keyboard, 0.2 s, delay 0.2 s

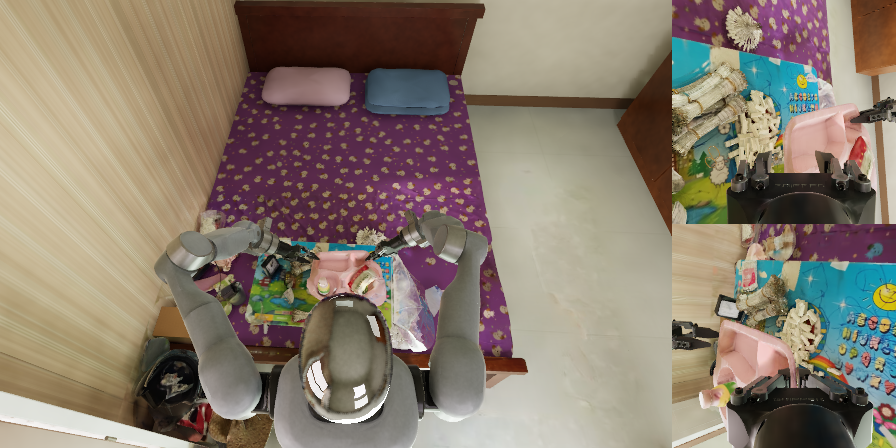R 98 1304 713, -73 68 -10, 67 74 11, 9. L -112 1286 702, 73 69 4, 69 -72 -12, 53. Camera 1712, -2 83 56, 100 2 0

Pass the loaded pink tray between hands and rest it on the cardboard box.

R> x9 L> d4 f3 x1
